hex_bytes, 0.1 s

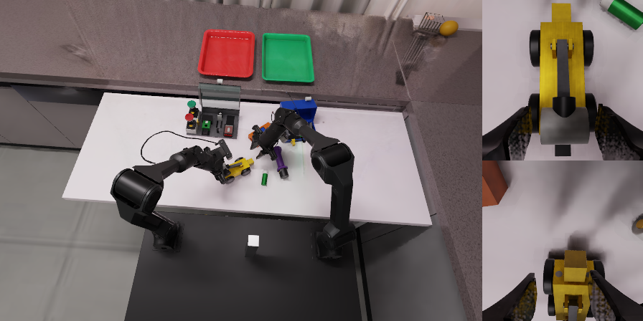R 84 923 510, -40 90 -15, 46 6 -89, 41. L -44 910 431, 44 87 23, 46 0 -89, 51. Camera 995, 2 89 46, 100 -2 0

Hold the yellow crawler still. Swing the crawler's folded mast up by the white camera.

80180580680080080098080080080080080080079D
